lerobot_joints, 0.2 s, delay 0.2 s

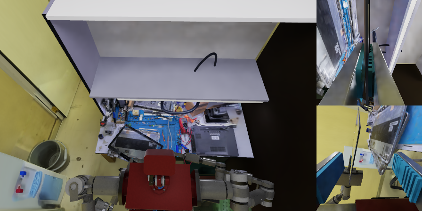R joints 113 -40 9 108 5 16 -76, 241 -99 127, 24 95 -19, 17 -23 -96, 59. L joints -13 -103 104 -123 -139 43 76, 187 189 134, 95 -31 0, 0 0 100, 4. Camera -91 -9 1328, 51 3 -86, 3 -100 -1
{"right_j1.pos": 113.2, "right_j2.pos": -39.7, "right_j3.pos": 8.8, "right_j4.pos": 108.4, "right_j5.pos": 4.8, "right_j6.pos": 16.0, "right_j7.pos": -76.3, "right_grip.pos": 80, "left_j1.pos": -13.0, "left_j2.pos": -102.7, "left_j3.pos": 104.2, "left_j4.pos": -123.0, "left_j5.pos": -139.3, "left_j6.pos": 43.1, "left_j7.pos": 76.2, "left_grip.pos": 5}

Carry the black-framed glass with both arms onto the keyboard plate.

{"right_j1.pos": 128.3, "right_j2.pos": -61.6, "right_j3.pos": -5.1, "right_j4.pos": 87.5, "right_j5.pos": 2.5, "right_j6.pos": 32.5, "right_j7.pos": -57.8, "right_grip.pos": 78, "left_j1.pos": -13.0, "left_j2.pos": -102.7, "left_j3.pos": 104.2, "left_j4.pos": -123.0, "left_j5.pos": -139.3, "left_j6.pos": 43.1, "left_j7.pos": 76.2, "left_grip.pos": 0}
